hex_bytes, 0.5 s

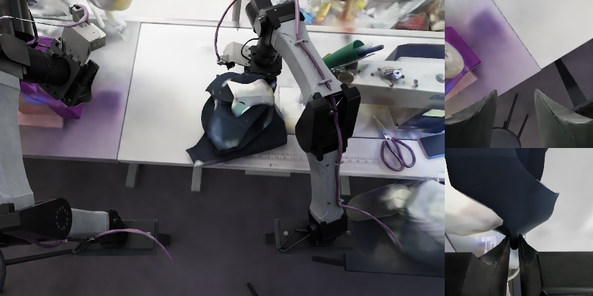R 145 698 476, -4 99 13, 4 -13 99, 9. L -311 533 322, 20 88 43, 77 13 -62, 41. Camera 818, 0 94 33, 100 0 0

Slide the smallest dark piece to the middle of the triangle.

89D77D7F3800800800FFF80080080080080080083F
